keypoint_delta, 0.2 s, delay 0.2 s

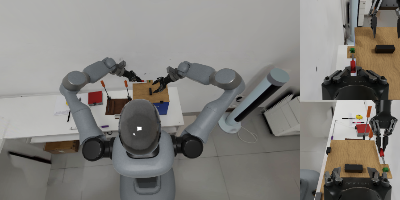R 22 1016 680, -71 71 -4, -7 -2 100, 71. L -74 1049 778, 73 68 5, 7 0 -100, 13. Camera 1323, 0 87 50, 100 0 0

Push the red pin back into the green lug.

R500500500501500496500500505 L506505501500499514502499487
